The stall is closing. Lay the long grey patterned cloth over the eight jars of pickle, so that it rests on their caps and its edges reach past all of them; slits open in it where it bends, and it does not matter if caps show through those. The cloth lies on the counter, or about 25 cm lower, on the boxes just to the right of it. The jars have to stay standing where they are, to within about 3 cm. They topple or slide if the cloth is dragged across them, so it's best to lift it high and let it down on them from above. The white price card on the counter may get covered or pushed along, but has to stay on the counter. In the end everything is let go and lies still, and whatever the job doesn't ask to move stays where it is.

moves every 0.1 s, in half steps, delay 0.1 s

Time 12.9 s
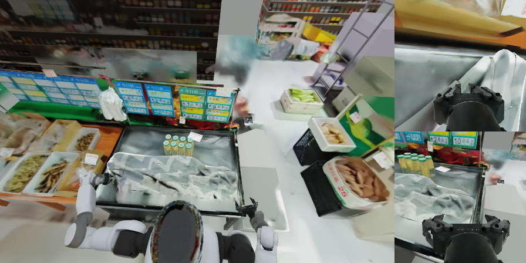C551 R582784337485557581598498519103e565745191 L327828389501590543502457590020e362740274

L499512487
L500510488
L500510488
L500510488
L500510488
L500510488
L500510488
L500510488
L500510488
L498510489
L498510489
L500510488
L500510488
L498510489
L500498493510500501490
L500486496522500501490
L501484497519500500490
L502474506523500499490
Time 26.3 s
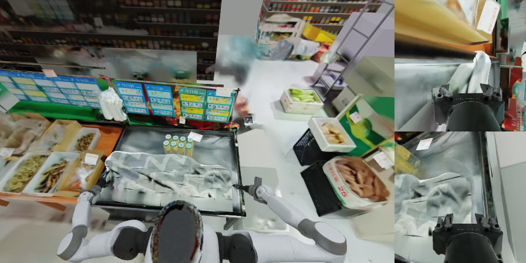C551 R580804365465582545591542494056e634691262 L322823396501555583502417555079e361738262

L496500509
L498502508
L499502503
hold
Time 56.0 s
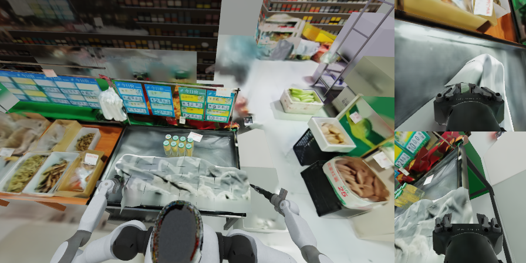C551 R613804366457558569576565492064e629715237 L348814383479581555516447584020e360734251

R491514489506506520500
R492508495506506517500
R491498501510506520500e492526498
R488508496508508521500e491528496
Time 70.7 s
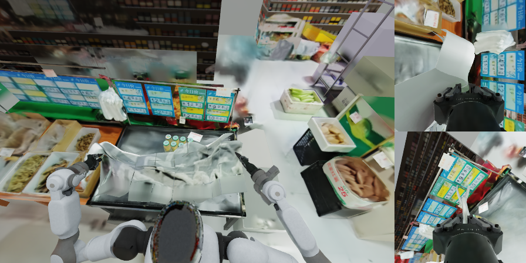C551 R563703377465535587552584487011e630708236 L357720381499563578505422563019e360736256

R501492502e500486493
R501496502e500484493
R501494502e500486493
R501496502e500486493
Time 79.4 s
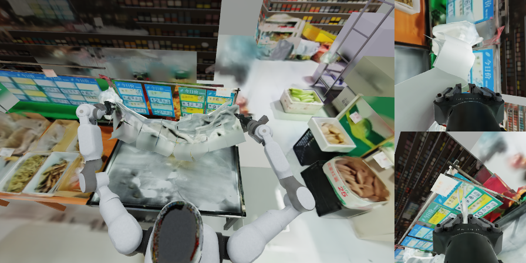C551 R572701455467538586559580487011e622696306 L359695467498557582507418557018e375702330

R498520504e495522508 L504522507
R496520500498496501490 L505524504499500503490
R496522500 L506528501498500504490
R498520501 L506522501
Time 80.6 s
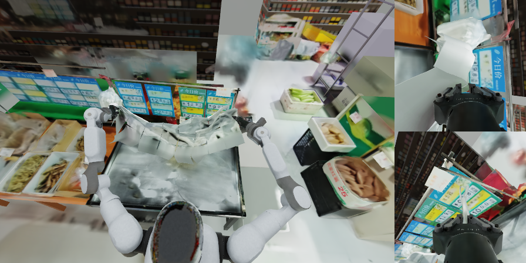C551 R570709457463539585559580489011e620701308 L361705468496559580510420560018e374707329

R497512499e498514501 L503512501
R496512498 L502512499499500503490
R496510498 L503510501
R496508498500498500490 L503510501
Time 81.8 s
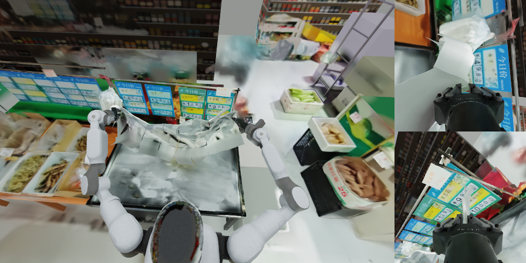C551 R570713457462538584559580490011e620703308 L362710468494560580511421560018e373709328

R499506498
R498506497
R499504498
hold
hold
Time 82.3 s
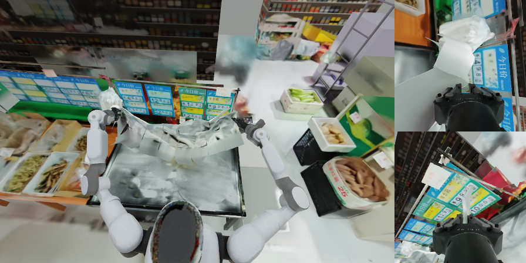C551 R570713457462538584559580490011e620703308 L362711468494560580511421560018e373709328

hold
hold
hold
R498512504 L502510503
R497524507499498498490 L502522506
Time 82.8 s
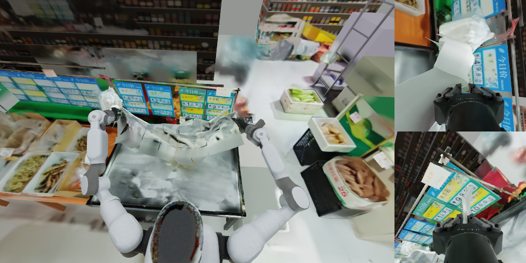C551 R570714457462538584559580490011e620703308 L362711469494560580511421560018e373710328

R499532510 L503532508498500501490
R501526509 L503526508
R501526509500500500490 L502526506499500503490
R498526508501498497490 L500528504
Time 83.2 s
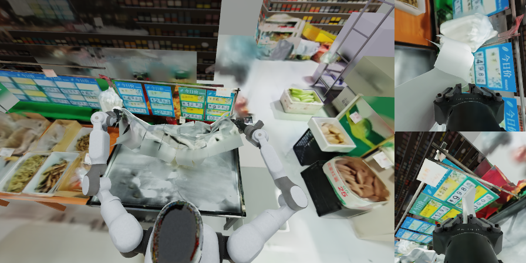C551 R569719458461539583560579491011e619705309 L363716470493560580512421560018e374711328

R500532507 L500532504
R500526507 L500524504
R499528506 L499524503
R499528506 L501528502499500503490
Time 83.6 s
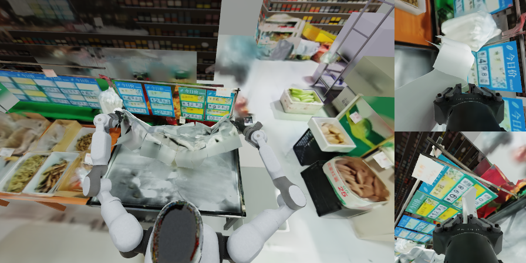C551 R569724459461539583561579491011e619706309 L363721471493560580513421560018e374713327

R498532504 L501532502
R497530502 L501524502
R496530500 L500524500
R498530501500498500490 L500528500498500501490e504518500
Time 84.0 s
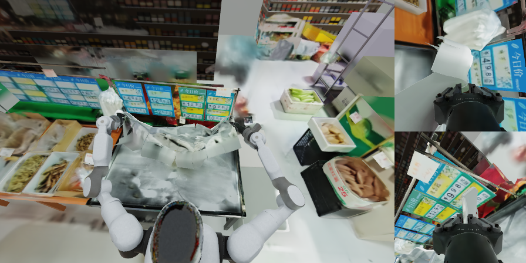C551 R569729460461539583561579492011e619708309 L363726472492560580514421560018e374716326

R498534501 L502534499e506522498
R498530501e499496503 L509528499498502501490
R497530499e499496503 L507528500
R497530499 L507526500
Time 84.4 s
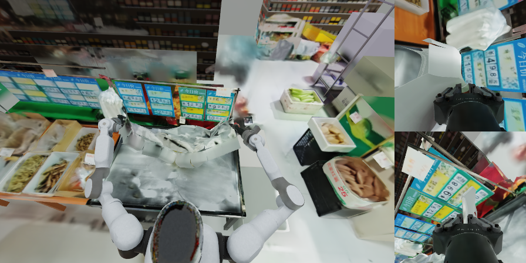C551 R569733460460539583561579492011e618708309 L363732471491560579515422561018e374719325

R494534499 L503532498499500503490
R493536497 L503528498
R489536497 L506528498
R490536499497496499490 L504530500498500501490
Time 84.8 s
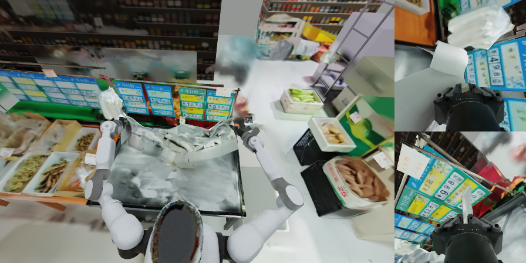C551 R570738460461539584561579492011e618709309 L363737471490560580516422561018e373721324

R489538497 L504534500
R489534497 L504528500
R488534496 L507530500498502501490
R486536497 L507530500
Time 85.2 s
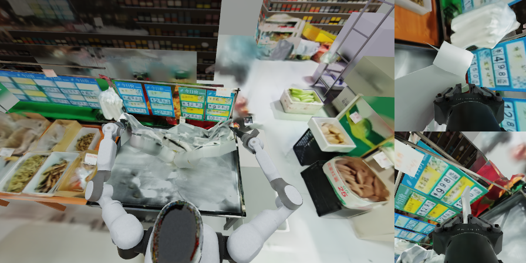C551 R570743461461539583561579492011e618711309 L363742471489560579516422561018e373723323

R486540497 L506534498498500504490
R483540496 L506536498
R483540496499496503490 L510534501
R483534496 L507526500e507518500
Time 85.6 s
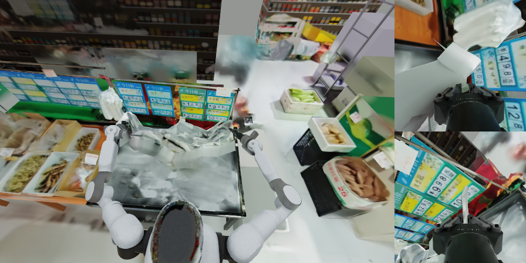C551 R570748461460538583561579493011e618712310 L363748471488560579518423561018e374725322

R484536493 L506528498e510518501
R480536494 L506530498498502501490
R480540494 L504536500
R480542494 L507534500
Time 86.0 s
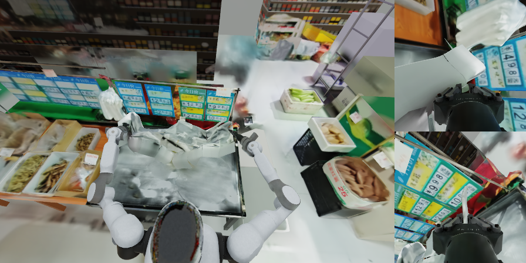C551 R571753461460538584561579492011e617714310 L363753471487560579519423561017e374727322

R478540495 L506538498497500502490
R478536495 L504534500
R481534496498498504490 L504534500
R481534496 L502534499
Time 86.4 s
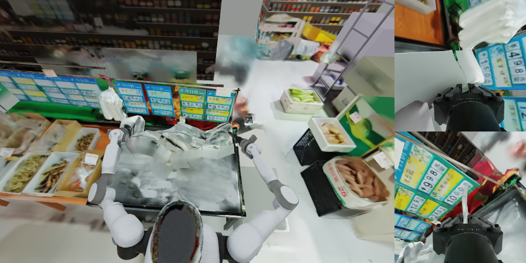C551 R571758460460539583561579492011e616716310 L363758471487561578520424562015e375729321

R479536497 L503536498498500501490
R479534497 L506536498
R479534497 L506538498498500501490
R479530497 L504534500
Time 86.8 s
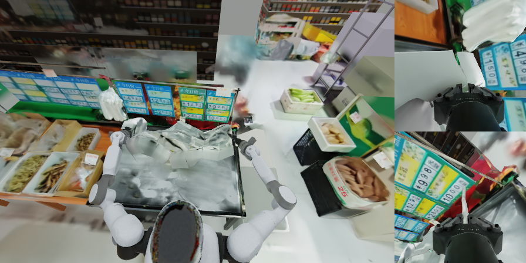C551 R571764460460539583560580491011e616718310 L363764471486561578520425562015e375731320

R479530497 L504532500498500501490
R479530497500496504490 L503534498
R479532497 L503536498497500502490
R482534497 L503536498e513518501
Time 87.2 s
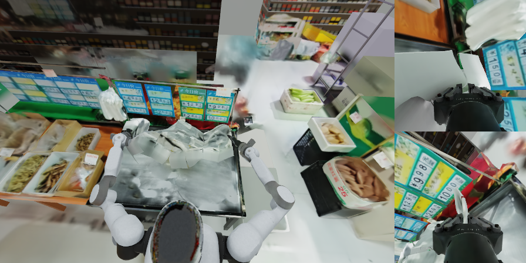C551 R571771460460538583559580492011e614720311 L363771470485561577521426563015e376733320

R482530497 L503534501e513520501
R483526496 L502534499500500500490
R482528497e489524502 L499532498
R483528499e488526503 L501532497498500501490
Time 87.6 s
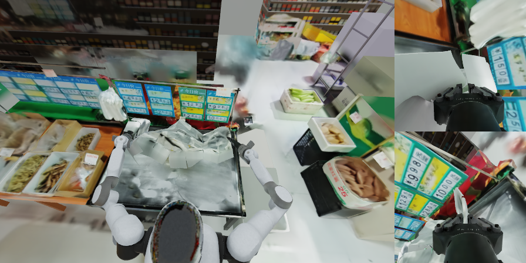C551 R571776460460538583560580492011e613723311 L363776471484561578522426563015e378735320

R483528499 L501534497
R486524500 L502536499497500502490
R486524500500498504490 L501536497
R486524500 L502534499
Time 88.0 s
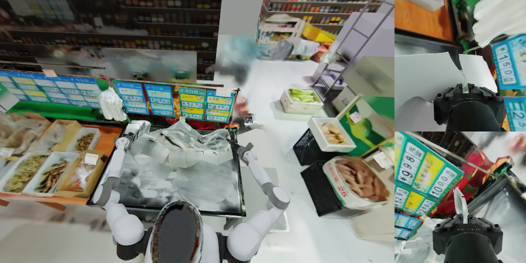C551 R570781460459538583559580492011e611726312 L363782470483562577523427564014e378737320

R487526499 L498534497499500503490
R487526499 L500538496
R490528499 L502540496
R490530499 L501538497497498502490
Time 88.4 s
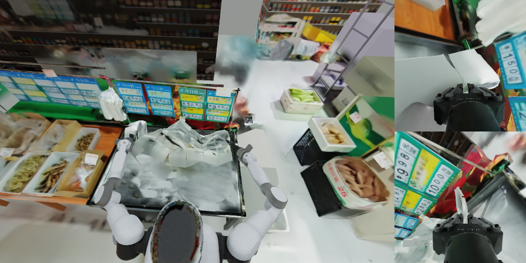C551 R570786459459538583558581492011e610728312 L362787470482561577524427563013e379738320

R490530499499498503490 L501542494
R489526497 L504540495
R489526497 L501540494
R490526499502498503490 L501542494497500502490e515518502
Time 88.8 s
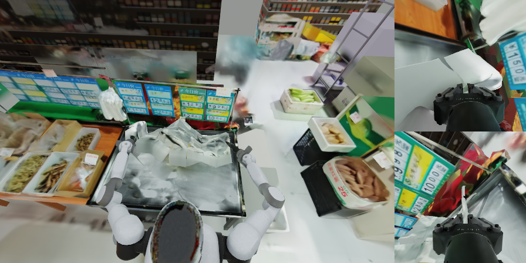C551 R571792459458538583558581492011e608731313 L362792470481561577525427564013e381740320

R490528499e483524503 L503544493e517520501
R492530498 L506544494
R490514499 L504530495
R493512500 L500528496
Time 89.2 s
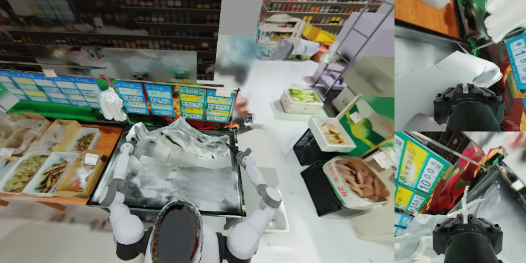C551 R570797459458537583557582492011e605734314 L362798470480561576525428565013e383742320

R496516500500500504490 L500530496
R497526499 L498540494497500502490
R499526498 L498540494
R499516498 L502526496
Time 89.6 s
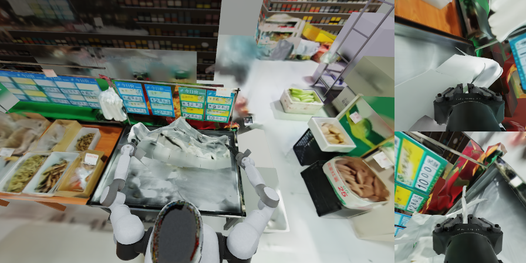C551 R570801459457536583555583493011e603736315 L361804469479562576526429565012e384743321

R501516497 L498520497
R502520499 L498524497
R503524498 L500528496
R502522496 L500526496
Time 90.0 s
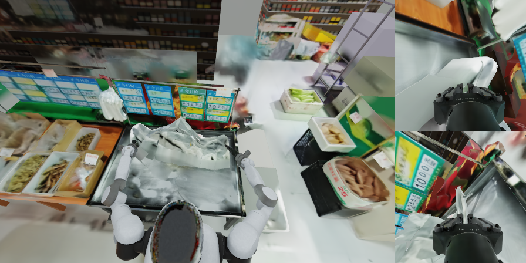C551 R571803459457536583555583493011e602737315 L360807469479562576526429565012e385744321

R501518497501502502490 L500524496
R499516498 L500522496
R499516498 L502518496498500501490
R501514497 L501518497
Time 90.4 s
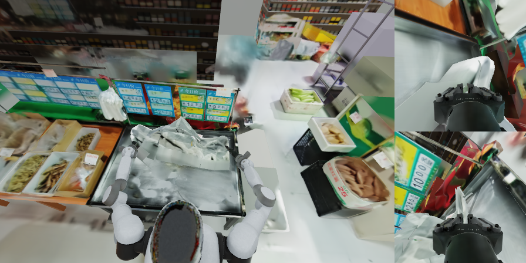C551 R571806459458535584555583493011e600739316 L360810469479562576526429565011e386744322

R501514497 L501518497
R501516497 L500518496
R501518497 L501514497
R501520494 L501516497
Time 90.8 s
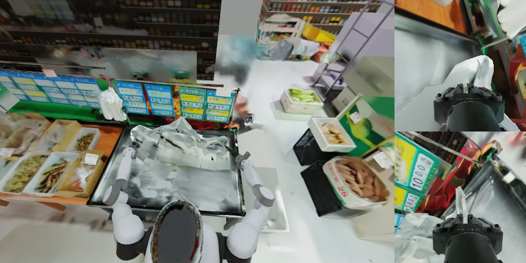C551 R571807459458534584554584493011e599739316 L360812469479561576527429565011e387745322

R503520493 L501516497
R504520495 L501516497498500501490
R502518496 L501514497
R504520495 L501512497
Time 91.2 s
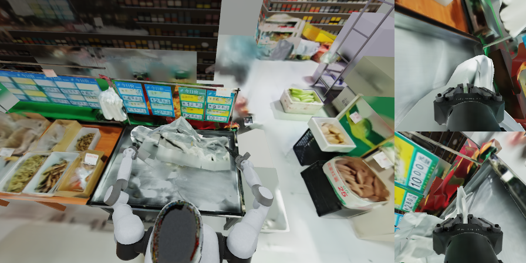C551 R571809459457534584554584493011e598740317 L359814468479562576527429565010e388745322

R504520495498500501490 L499512498
R504520495 L499516498
R504518495 L501514497
R504514495 L502506499
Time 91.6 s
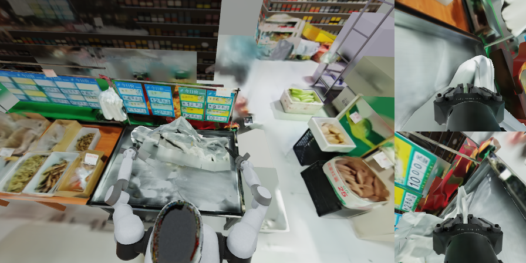C551 R571811458457534584553584494011e596741318 L359816468478562576527429565010e389745323

R504512495 L502504499
R504510495 L502504499
R503510498
R503510498
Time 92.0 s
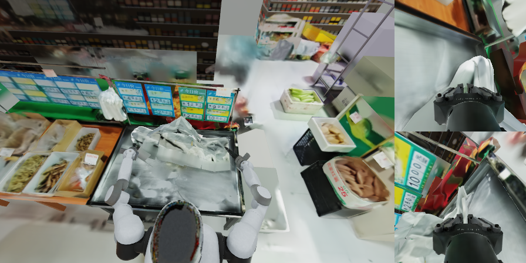C551 R571811458457534584553584493011e596741318 L359816468478562576527429565010e389746323

R503508498
R503504498
hold
hold
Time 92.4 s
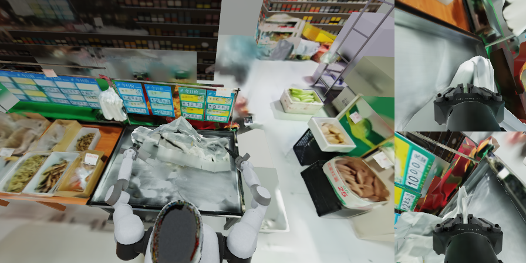C551 R571812458457534584554584493011e596741318 L359817468478562576527429565010e389746323

hold
hold
hold
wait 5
R500502500 L500512500
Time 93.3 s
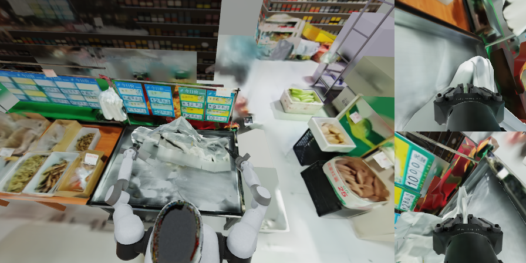C551 R571812458457534583554584493011e596741318 L359817468478562576527429566010e389746323

R497504499 L499524498
R496506500 L500532496
R494504502 L497524495
R494502502500500500540 L496510498498500501540
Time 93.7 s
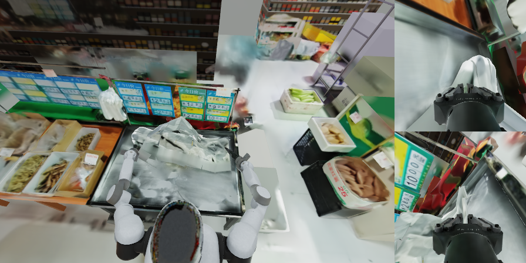C551 R572813458457535584554584493011e595742318 L360821468479562575527429566010e391746324

R494502499500500500540 L497500499498500501540
R493498500500498500540 L498498501500500500540
R488494500501498502530 L500498500501500502528
R488492503501498502516 L498498501501500502516
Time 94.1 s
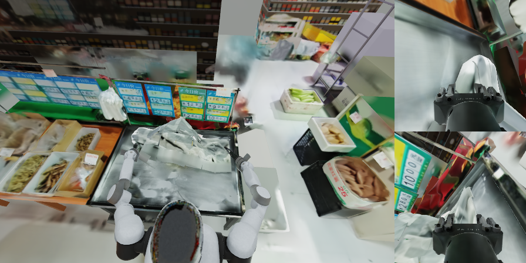C551 R573814458458536584555583492052e595742318 L359822468478563575527430566052e391746324

R488492503501498502508 L500500500500500500508
R492494503
R494496502
R497498502
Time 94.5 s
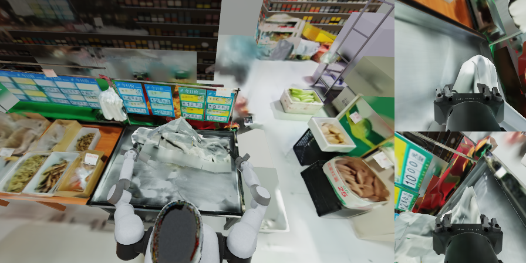C551 R571814458457535583554584492064e595742318 L359822468478562575527430566064e391746324

hold
R505494490 L500494493
R513492480 L500488486
R516492473 L498484482
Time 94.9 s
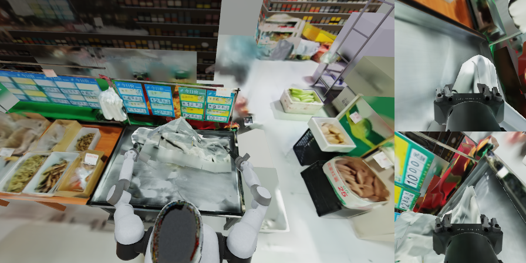C551 R572812457457535583554584493064e597741317 L359821467478563575527430566064e390746323

R511494472 L501482483
R505494478 L504484488
R508494479501500502505 L503486486
R511492476500502500505 L504484483
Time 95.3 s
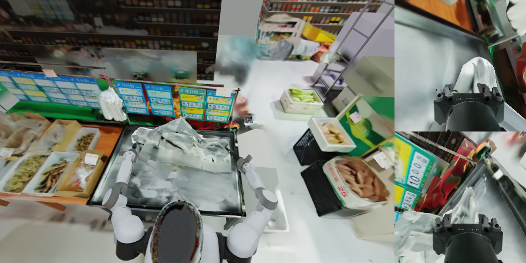C551 R574810452457535583554584493065e604739311 L359818463478563575527430566064e385747317

R515492472 L500484481
R511490472 L504480483
R506494480 L503486486
R508492479 L502484485501504502507
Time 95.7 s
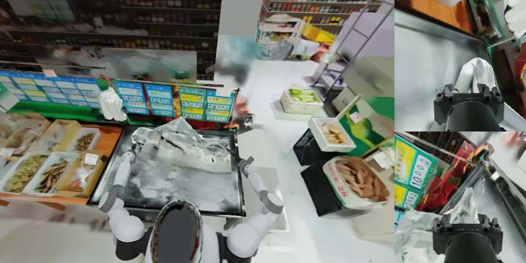C551 R576808448458535584554584492068e609738307 L359815460478563575527430566064e381747313

R509490477 L501482483500508500507
R513488475500498500500e520498471 L499478479500510500505
R511490476 L500474481500508500500
R514488477 L503478479500508500500e482500471
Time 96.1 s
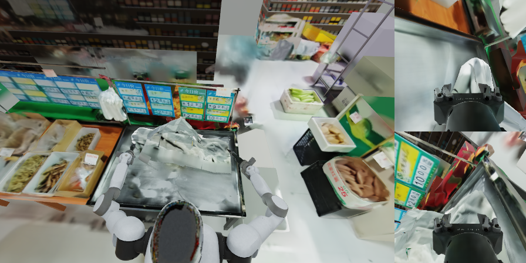C551 R578806444457535583555583493068e612737302 L358811456482562576530430565070e377746309

R510494482 L506484487501506502500e490502480
R509492485499500498507 L500484486501508502500
R508490483499498498507 L502480485500510500500
R512486481499498498506 L497474483500510500500
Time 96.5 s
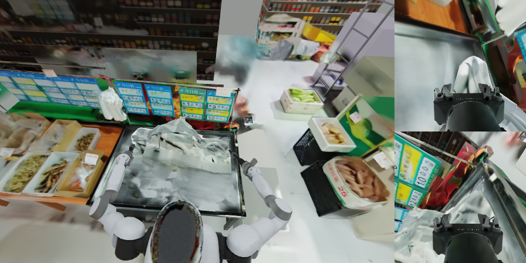C551 R580804441457535583555583493071e615735299 L359808453486562577534430563070e374745304

R511486479 L501474483501512502500
R507486481 L503476482501512502500
R507486481500498500500 L502478480500512500500
R508490483 L503480486502510499500
